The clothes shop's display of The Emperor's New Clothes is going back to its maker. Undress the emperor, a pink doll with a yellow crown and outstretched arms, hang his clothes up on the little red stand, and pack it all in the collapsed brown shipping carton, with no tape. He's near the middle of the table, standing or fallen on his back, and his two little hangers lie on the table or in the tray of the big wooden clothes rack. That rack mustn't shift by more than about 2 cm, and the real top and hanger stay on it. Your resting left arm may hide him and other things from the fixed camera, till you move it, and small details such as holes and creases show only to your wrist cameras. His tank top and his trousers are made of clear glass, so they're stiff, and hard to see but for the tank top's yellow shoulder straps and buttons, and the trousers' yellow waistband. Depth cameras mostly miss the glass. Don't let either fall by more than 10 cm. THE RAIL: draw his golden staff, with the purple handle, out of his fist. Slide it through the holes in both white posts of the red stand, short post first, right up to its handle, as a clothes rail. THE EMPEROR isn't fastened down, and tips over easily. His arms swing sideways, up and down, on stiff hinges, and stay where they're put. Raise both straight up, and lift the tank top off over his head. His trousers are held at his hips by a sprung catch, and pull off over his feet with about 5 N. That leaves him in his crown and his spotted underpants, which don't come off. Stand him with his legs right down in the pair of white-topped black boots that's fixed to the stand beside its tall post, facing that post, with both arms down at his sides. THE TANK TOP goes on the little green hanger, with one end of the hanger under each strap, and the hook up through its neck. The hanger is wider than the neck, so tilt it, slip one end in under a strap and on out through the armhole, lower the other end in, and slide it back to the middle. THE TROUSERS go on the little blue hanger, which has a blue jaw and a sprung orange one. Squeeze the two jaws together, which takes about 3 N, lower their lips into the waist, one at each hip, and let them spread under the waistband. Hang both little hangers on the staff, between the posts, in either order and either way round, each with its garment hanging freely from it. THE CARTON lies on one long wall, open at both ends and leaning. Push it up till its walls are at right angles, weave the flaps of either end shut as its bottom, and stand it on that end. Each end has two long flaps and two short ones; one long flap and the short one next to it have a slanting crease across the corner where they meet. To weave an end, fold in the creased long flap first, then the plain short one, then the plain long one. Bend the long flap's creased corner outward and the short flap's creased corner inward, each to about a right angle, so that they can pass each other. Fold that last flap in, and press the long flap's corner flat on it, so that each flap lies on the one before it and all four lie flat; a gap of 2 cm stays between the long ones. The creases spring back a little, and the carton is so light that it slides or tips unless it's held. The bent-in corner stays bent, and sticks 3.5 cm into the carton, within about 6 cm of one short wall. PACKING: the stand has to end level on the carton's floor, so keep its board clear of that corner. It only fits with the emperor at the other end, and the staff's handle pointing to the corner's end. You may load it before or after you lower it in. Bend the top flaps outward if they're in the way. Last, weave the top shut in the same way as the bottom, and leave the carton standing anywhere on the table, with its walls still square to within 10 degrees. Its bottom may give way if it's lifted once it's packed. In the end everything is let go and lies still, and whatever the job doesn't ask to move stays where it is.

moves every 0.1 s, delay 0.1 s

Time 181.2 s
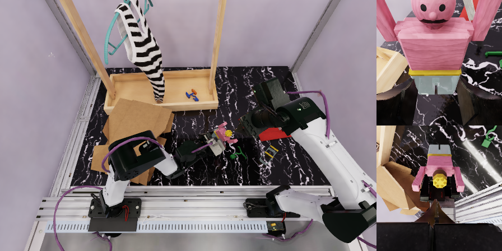C559 R543652344479587544555548431000 L532688357579503562554546429054

R487495504500498507500 L504490502501500497490
R487495504500498507500 L504490502501500497490
R488496504500498507500 L504490502501500497490
R488495504500498507500 L504490502501500497490
R488495504500498507500 L503491502
R487495504500498507500 L502493501
R487495503500498507500 L501495501
R487495503500498507500 L501496500
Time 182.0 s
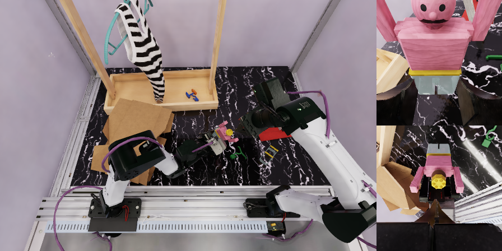C559 R543652344479587544554548431000 L533687357579502562554546430054

R487495504500498507500 L500496500
R487495503500498507500 L500496500
R487495503500498507500 L500496500
R487495503500498507500 L500496500
R487495504500498506500 L501496500
R487496504500498506500 L501496500
R489496503501498506500 L500496500
R490495503501498506500 L500496500
R490494502501499505500 L500496500
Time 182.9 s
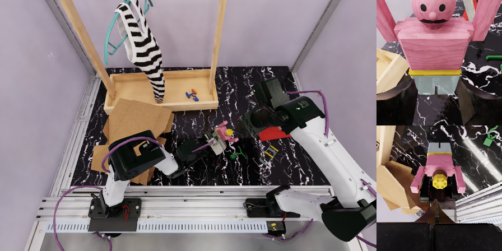C559 R542652345478587543554548431000 L533687357579502562554546430054

R491495502501499505500 L501496499
R491495502501499505500 L501496499
R492495502501499505500 L501496500
R491500504501498505500 L500496500
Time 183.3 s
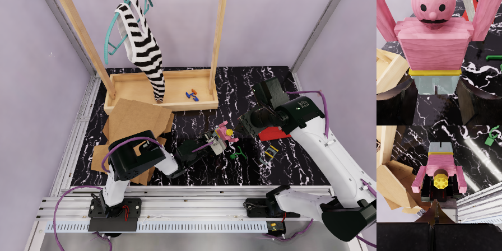C559 R542652345478587543553548431000 L533687357579502562554546430054

R491505506500498505500 L500496500
R491505506500498505500 L500496500
R491505507501498505500 L500496500
R490505508501498505500 L500496500
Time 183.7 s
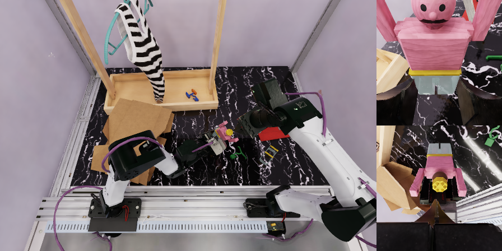C559 R542654345477587543553548430000 L533687357579502562554546430054

R491507508501498505500 L501496499
R491506508501498505500 L501496500
R491504508501497504500 L500496500
R490503507501497504500 L500496500
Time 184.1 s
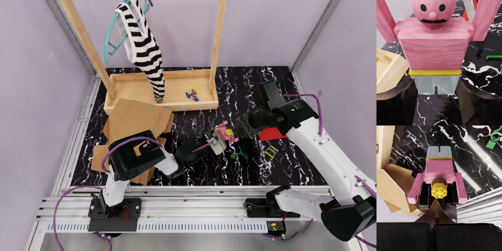C559 R542656347477587543552548430000 L533687357579502562554546430054

R490504507501497504500 L500496500
R491504506501497504500 L500496500
R492501505501497504500 L500496500
R492499504501497504500 L501496500
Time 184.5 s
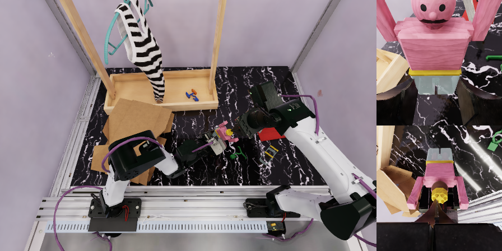C559 R541659348477587543552549430000 L533687357579502562554546430054

R492498504501497504500 L501496500
R492498503501497504500 L500497500
R492498502500496504500 L500496500
R493498502500497503500 L500496500
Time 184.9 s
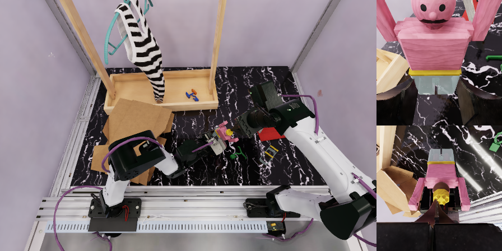C559 R541659348476587544552549430000 L533687357579502562554546430054

R493498501500497503500 L500496500
R493498501501496503500 L500496500
R493497501501496503500 L500496500
R493497501501496503500 L500497500
R493497501501496503500 L500497500
R493497501501496503500 L500497500
R493498501501496503500 L500497500
